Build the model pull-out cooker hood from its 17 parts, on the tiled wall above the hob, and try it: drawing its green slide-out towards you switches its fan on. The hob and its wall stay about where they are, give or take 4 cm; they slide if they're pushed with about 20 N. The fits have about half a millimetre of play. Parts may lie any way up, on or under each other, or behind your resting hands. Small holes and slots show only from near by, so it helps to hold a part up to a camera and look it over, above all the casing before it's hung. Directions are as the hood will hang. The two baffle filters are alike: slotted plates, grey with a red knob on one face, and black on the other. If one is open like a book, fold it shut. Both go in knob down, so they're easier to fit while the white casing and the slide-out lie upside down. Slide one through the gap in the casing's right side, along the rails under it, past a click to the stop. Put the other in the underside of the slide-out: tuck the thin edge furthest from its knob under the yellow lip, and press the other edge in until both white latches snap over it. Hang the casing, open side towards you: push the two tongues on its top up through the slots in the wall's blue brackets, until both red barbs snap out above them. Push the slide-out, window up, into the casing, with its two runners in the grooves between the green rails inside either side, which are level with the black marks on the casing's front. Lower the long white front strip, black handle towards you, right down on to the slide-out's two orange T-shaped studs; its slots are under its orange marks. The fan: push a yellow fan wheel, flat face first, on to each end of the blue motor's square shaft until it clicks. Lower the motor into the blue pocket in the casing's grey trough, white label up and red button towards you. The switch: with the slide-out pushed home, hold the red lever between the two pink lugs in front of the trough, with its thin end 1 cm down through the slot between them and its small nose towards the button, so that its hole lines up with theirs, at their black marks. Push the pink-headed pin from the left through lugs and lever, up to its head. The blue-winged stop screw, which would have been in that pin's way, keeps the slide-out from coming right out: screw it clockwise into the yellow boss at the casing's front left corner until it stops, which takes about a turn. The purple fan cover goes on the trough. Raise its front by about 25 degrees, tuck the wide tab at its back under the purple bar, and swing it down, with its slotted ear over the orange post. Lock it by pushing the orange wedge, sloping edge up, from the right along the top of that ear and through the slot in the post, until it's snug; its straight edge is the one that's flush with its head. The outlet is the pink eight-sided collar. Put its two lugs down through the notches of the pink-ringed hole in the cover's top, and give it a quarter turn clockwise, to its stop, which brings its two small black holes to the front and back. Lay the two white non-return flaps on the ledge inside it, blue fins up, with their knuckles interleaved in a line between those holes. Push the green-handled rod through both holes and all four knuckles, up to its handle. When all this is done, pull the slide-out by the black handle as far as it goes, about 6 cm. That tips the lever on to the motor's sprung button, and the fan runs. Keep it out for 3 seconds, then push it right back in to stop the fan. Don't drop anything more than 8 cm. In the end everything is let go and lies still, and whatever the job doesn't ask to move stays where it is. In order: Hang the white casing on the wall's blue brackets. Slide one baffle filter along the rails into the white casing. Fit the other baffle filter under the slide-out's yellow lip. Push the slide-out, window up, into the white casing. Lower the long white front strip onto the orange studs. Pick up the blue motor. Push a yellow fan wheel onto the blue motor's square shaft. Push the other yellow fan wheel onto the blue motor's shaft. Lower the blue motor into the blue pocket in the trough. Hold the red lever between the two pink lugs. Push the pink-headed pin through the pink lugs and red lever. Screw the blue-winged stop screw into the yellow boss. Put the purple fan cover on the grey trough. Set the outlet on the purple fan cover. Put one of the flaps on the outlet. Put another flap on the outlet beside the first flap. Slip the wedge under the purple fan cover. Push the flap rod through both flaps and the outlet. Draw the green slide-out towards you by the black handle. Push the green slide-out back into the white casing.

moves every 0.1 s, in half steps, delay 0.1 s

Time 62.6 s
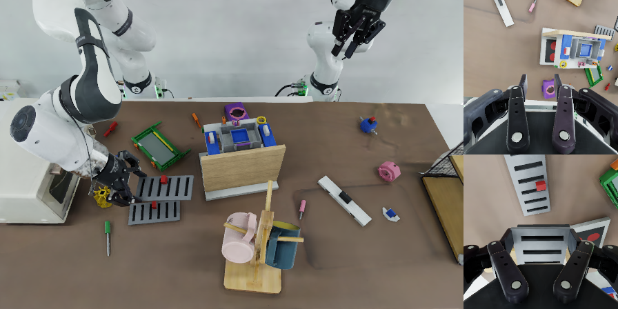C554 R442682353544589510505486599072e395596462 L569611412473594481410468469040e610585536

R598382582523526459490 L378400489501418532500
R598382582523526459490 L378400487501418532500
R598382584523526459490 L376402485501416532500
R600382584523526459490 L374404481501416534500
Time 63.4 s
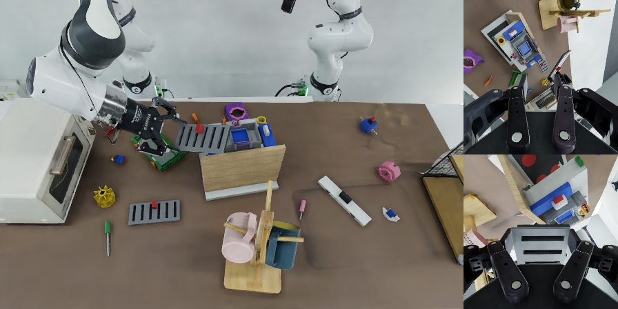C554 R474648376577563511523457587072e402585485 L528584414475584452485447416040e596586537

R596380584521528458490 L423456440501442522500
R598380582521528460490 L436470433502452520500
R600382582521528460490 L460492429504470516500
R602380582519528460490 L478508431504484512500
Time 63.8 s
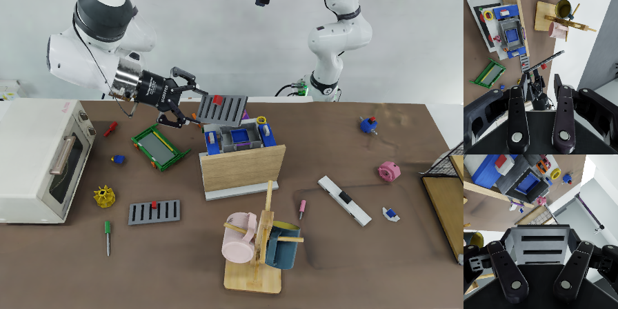C554 R487635387587549506526444579072e406582498 L517581411482582445511446416040e590586533

R600382578519530458490 L493506444504494508500
R600384574517532460490 L503498456
R592392570517532462490 L507492468
R585396566517530464490 L507488474
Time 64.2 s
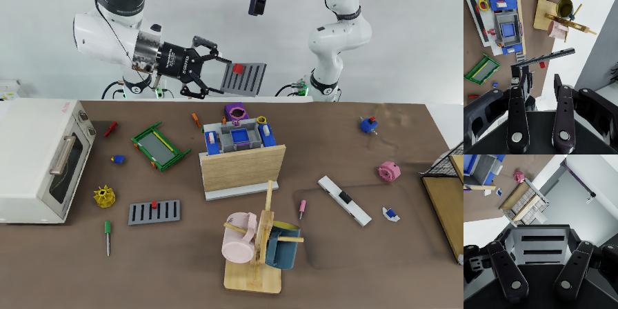C554 R502620398595532498524431568072e410582514 L514584406482582445517448416040e589585529

R573406558515526466490 L507486476
R561414547513524468490 L505486478
R547428535511520472490 L500490482
R539438525509516474490 L498494490
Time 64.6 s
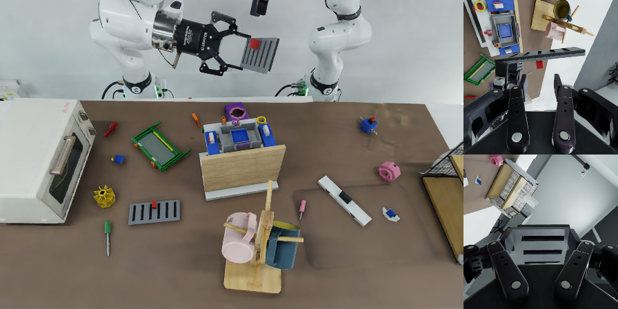C554 R513609407597520488523422558072e412584527 L515583404482581445518447417040e589585527

R526452515504510480490 L496498498
R516462506502506484490 L496500506
R510466500500504488490 L496502510
R508468498498504488490 L498502512
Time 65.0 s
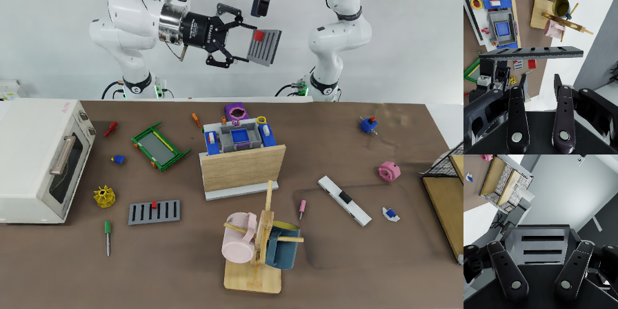C554 R516606410598515484522419554072e412585532 L515582402480581445518448416040e590584524

R510466498498504490490 L500504510
R510466500498502490490 L504504506
R510470500496502492490 L506502504
R508476500496502494490 L506502502
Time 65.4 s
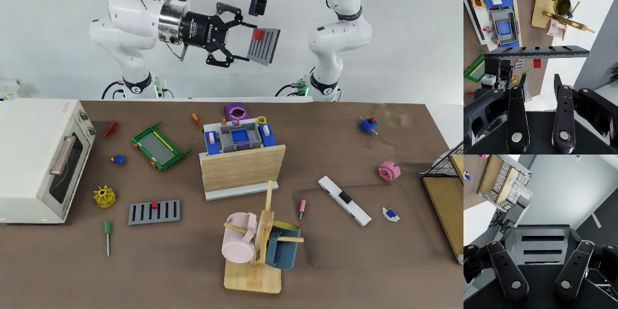C554 R516605410598513483520418553072e412585532 L514582403480582446517448416040e590584524

R506484498 L506500502
R504492498 L506500500
R502498496 L506500500
R500500496 L506500500
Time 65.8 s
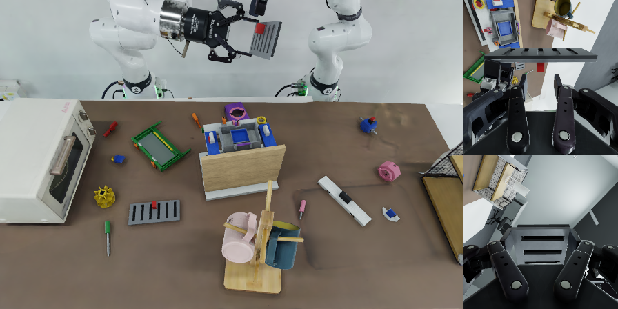C554 R517602410598511482519418554072e412586533 L514582403481582446517449416040e590584524

R500502496 L506500500
R500502496 L506500500
R500502496 L504500500
R500502496 L504500502
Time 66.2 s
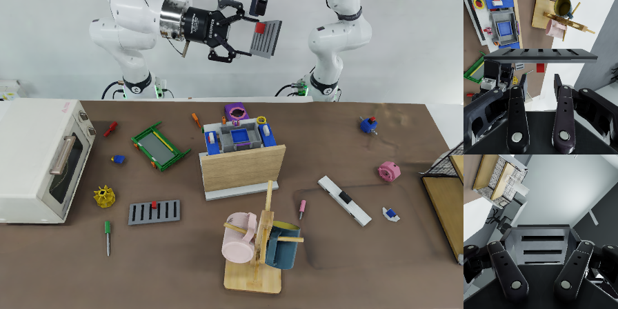C554 R517602410598511482519418555072e412586533 L515582403481582446517449416040e590584524

R500502496
R500502496
R500502496
hold
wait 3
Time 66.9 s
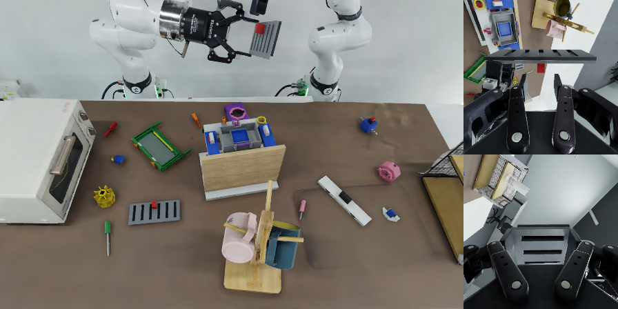C554 R517602410598511482519418555072e412586533 L515582403481582446517448416040e590584525

hold
hold
hold
hold
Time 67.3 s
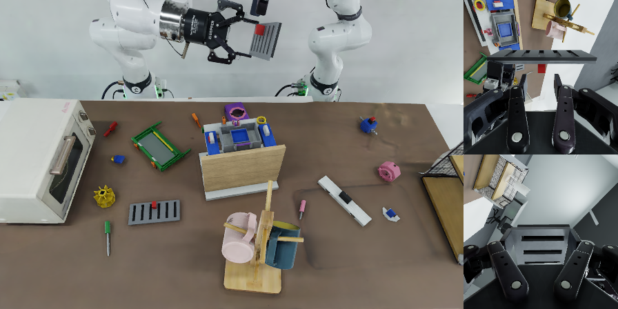C554 R517602410598511482519418554072e412586532 L515582403481582446518448416040e590584525

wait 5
L496512492
L492522484
L491530478
L489532476498502500500
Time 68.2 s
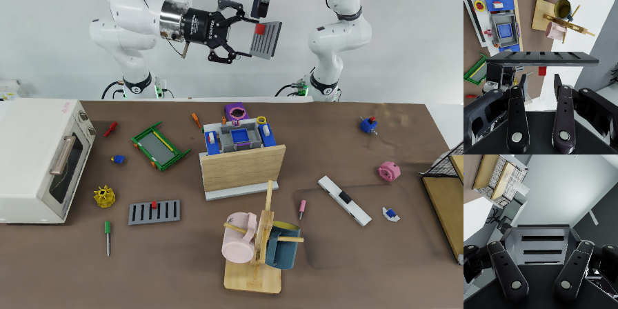C554 R517602409598511482519418555072e412586532 L516585402482582446518449416040e590584525

L487530476
L485526478
L484522480
L484518480
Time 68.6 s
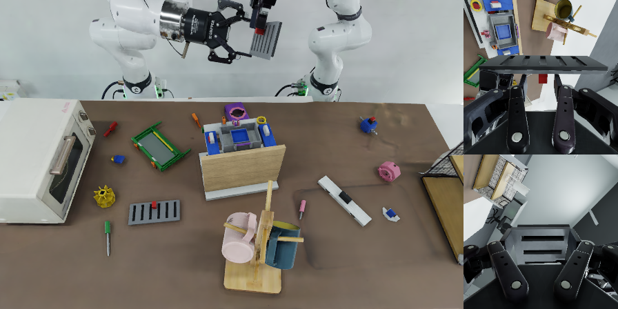C554 R517602409598511482519418555072e412586532 L515588400482582446518448416040e590584525

L486512484
L488506488
L488502490
L488498492
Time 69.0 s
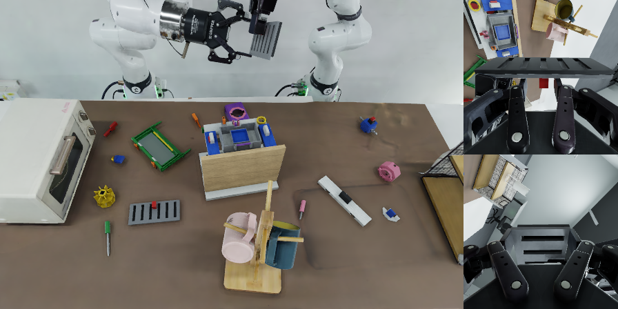C554 R517602409598511482519418555072e412586532 L515590399482582445518448416040e590584525

L488498492
L488498492
L490500492
L492500492
L494500492
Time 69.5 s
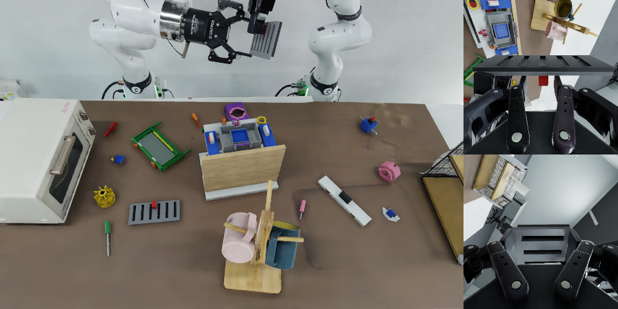C554 R517602410598511482519418555072e412586532 L514590398482581445518448417040e590584525

L496502492
L496500494
L496500496
L496498498
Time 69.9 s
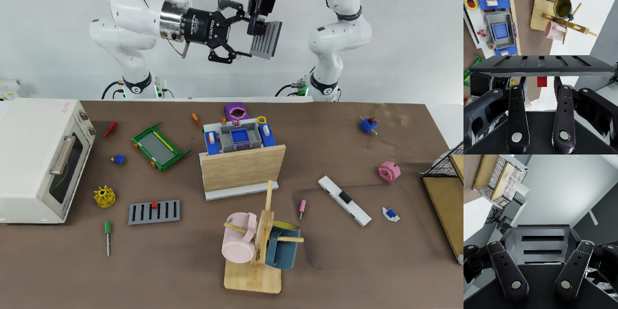C554 R517602410598511482519418555072e412586532 L514591397482581445517447417040e590584524

L496496502
L496494502
L498496504
L498498504
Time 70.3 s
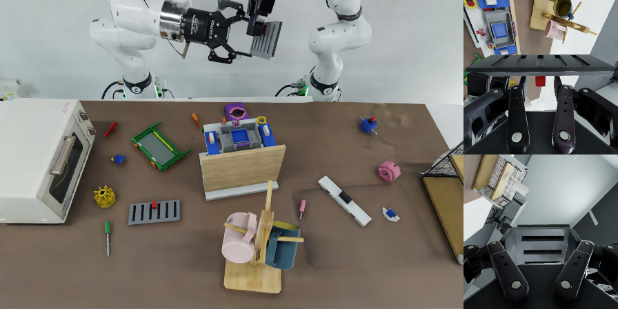C554 R517602410598511482519418555072e412586532 L513590397481581445517447417040e590584524

hold
hold
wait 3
L502502502502502500460
L502502502502502500460
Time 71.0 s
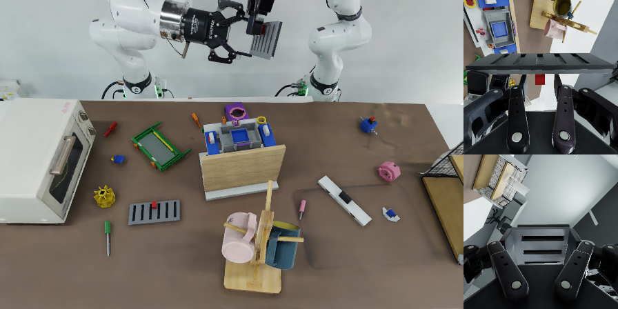C554 R517602410598511482519418555072e412586532 L513590397481581445517447417038e590584524

L502502502500500502463
L502500502500500502479
L502500502500500502488
L502500502500500502489
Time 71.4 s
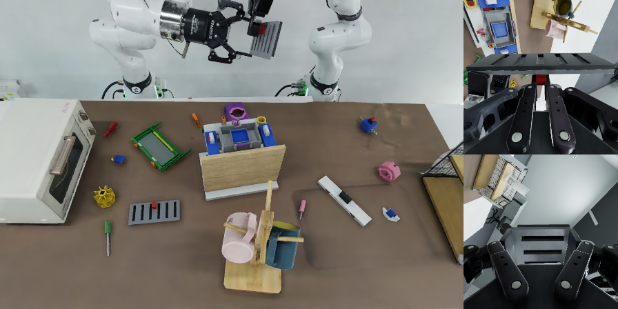C554 R517602410598510482518418555072e412586532 L513590397481581445517448416012e590584523

L502500502500500502489
hold
hold
hold
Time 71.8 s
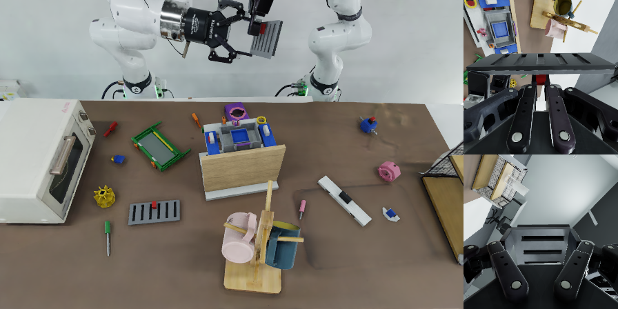C554 R517602410598510483518418555072e412586532 L513590397481581445517448416012e590584523

hold
R498502500
R498502500
R498502500
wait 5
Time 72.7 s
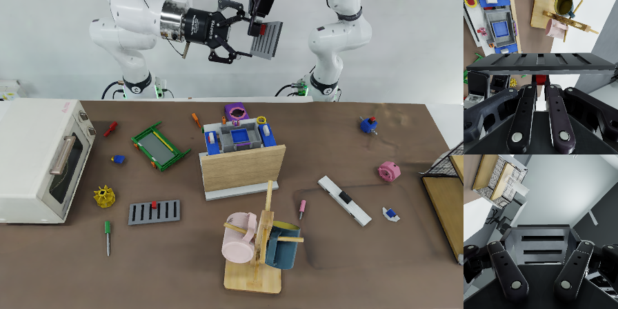C554 R517602410598510483518418554072e412585532 L513591397480581446517448416012e590584524

hold
R498500500500500500514
R498500500500500500509
R498500500500500500509
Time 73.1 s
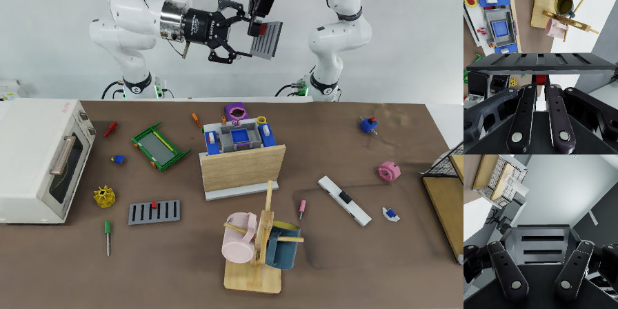C554 R517602410598510483518418554074e412585532 L513591397480581446517448416012e590584524

hold
hold
R502502504
R502502504
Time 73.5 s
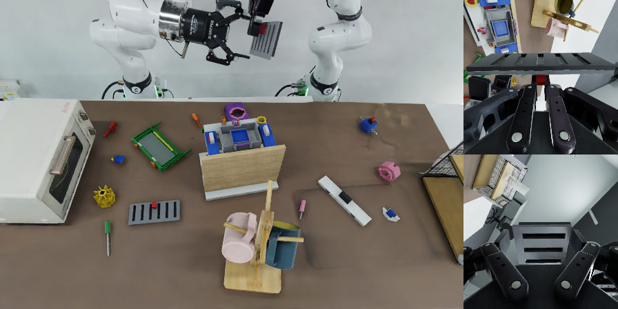C554 R517602409598510482518418554081e412585532 L513590398480581445517448416012e590584524

R502502504
R502502504
R502502504
R502502504
R502502504
R502502504
R502502504
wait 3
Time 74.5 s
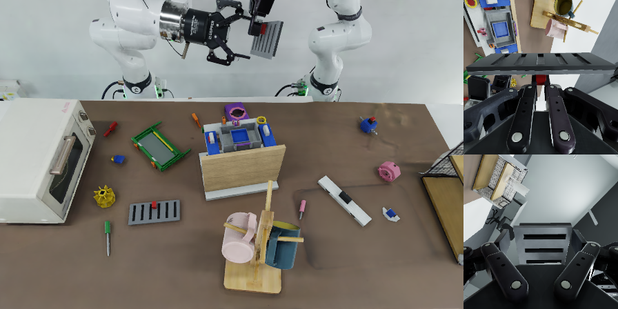C554 R517602410598510483518418554081e412586532 L514590398480581445517448416012e590584524

hold
R490498502
R480496504
R462496507 L500500500
R446494509
R422494514496496502500 L500498500
R406494520494494504500 L502498502
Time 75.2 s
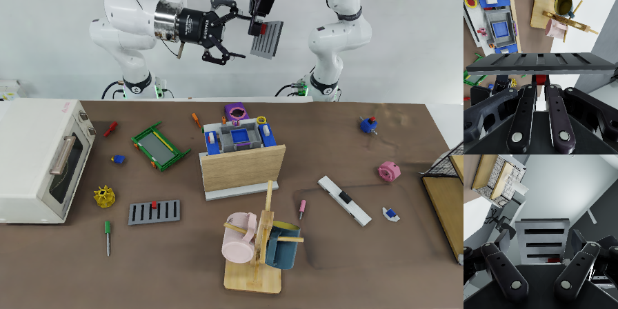C554 R511601410598509483517418555081e411586534 L514590398480581445517448416012e590584524

R392504520482478510500
R386514517470466513500
R382526509456452517500
R380536497448442517500
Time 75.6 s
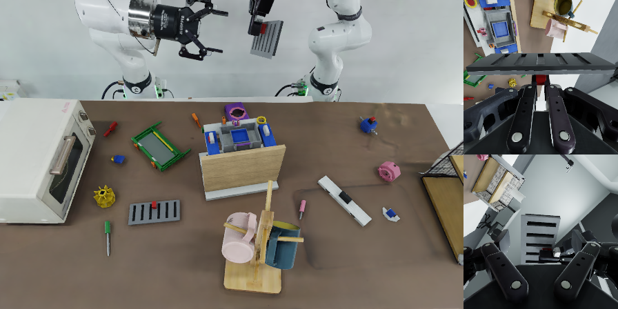C554 R497601414599512494513425565081e409586535 L514590398480581445517448417012e590584524

R386544483446436519500
R393544470444432519500
R397544462444430521500 L490496498496504490490
R399544460444428521500 L478490495492508480490
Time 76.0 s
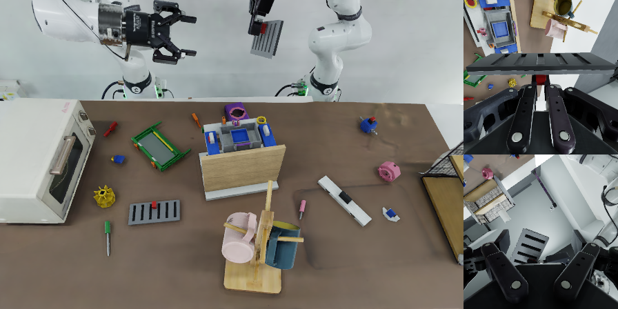C554 R479607418595524519496448585081e405583523 L513590398480581445517448417012e590584524

R399544462444428521500 L456510489485512464490
R399544464442428521500 L436530483483516454490
R397544464442428521500 L421560476483520448490
R395544466441428523500 L411576470483522448490
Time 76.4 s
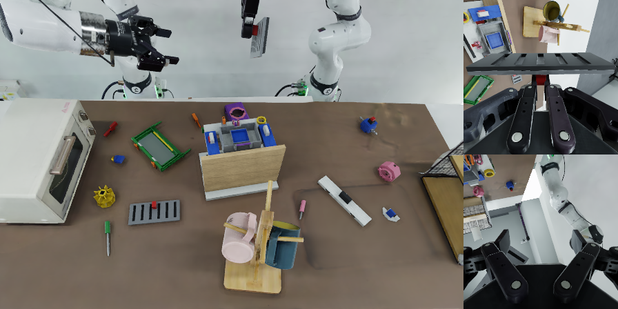C554 R465614417580543541467473591081e402581506 L508594398494578438501438422012e586585523

R395544466441430523500 L413576466485520454490
R397544466441430523500 L419568466487520460490
R401546468441428523500 L419568468487520460490
R405546470441428523500 L419570468483522456490
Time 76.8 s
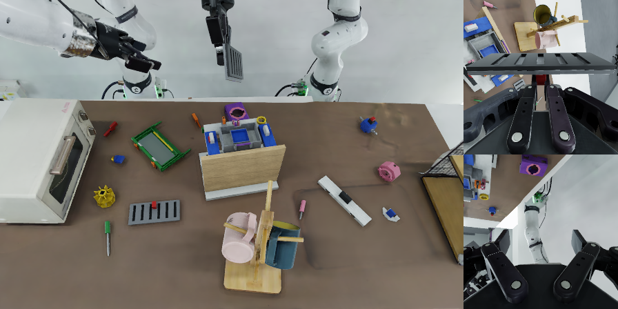C554 R449621415558565549438495579081e401582497 L496610395510572431474435429012e580586515

R407546470441428523500 L417576468475522447490
R407546470442428521500 L415580468465522439490
R409548470440430521500 L409586470461520435490
R409548474437432523500 L403588472460522433490
